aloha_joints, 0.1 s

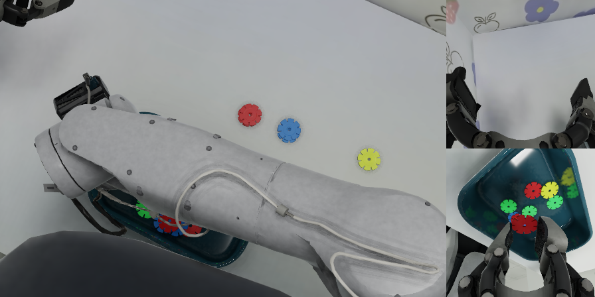R joints -8 -106 -17 -71 -7 41 75, 286 145 105, 8 -6 -100, 78 -62 9, 30. L joints 82 -84 -117 -118 62 -34 -70, 460 349 243, 79 -20 -58, -26 -96 -3, 121. Camera 193 -10 1037, 17 7 -98, 37 -93 0
[1.434, -1.469, -2.036, -2.055, 1.078, -0.594, -1.221, 1.00, -0.136, -1.853, -0.293, -1.232, -0.114, 0.713, 1.316, 0.25]

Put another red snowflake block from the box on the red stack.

[1.434, -1.469, -2.036, -2.055, 1.078, -0.594, -1.221, 1.00, -0.130, -1.835, -0.289, -1.230, -0.111, 0.695, 1.315, 0.19]
